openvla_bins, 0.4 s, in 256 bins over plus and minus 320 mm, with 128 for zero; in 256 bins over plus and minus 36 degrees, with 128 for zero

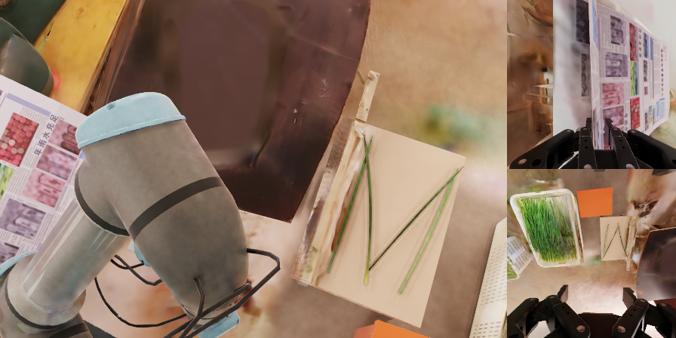R 438 202 738, 18 -16 97, -90 -43 10, 88. L -314 44 1288, -83 -25 49, -39 -36 -84, 24. Camera 1363, 0 -29 -96

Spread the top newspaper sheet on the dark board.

128 128 128 128 128 128 255 126 133 127 128 128 129 36
